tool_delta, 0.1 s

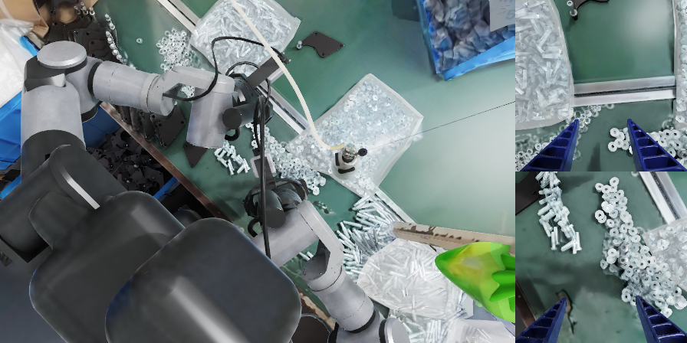R 17 1067 49, -14 91 39, 94 0 34, 70. L -3 1065 249, 34 89 31, 67 0 -74, 51. Camera 1171, -1 100 7, 100 1 0

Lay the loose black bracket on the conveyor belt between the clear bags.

R500500500500500500501 L496502494500501498501
